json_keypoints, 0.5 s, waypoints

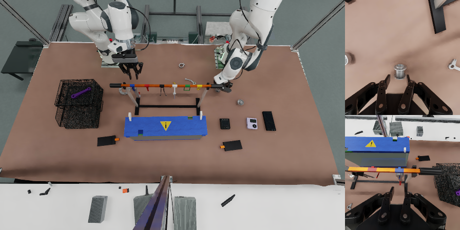R 391 -209 320, 43 1 -90, 2 -100 0, 36. L 294 411 55, -14 8 -99, -38 -92 -2, 54. Camera 868 27 1050, -31 0 -95, -1 100 0
{"right": {"points": [339.6, -210.2, 428.2, 390.2, -181.0, 319.8, 391.5, -236.6, 319.6]}, "left": {"points": [311.6, 401.6, 173.4, 280.4, 376.6, 54.4, 308.4, 444.8, 55.5]}}

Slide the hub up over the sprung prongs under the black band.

{"right": {"points": [340.2, -208.6, 429.2, 390.1, -180.2, 320.1, 390.8, -236.0, 320.2]}, "left": {"points": [314.0, 398.8, 145.4, 282.0, 372.3, 26.9, 310.6, 440.8, 27.1]}}
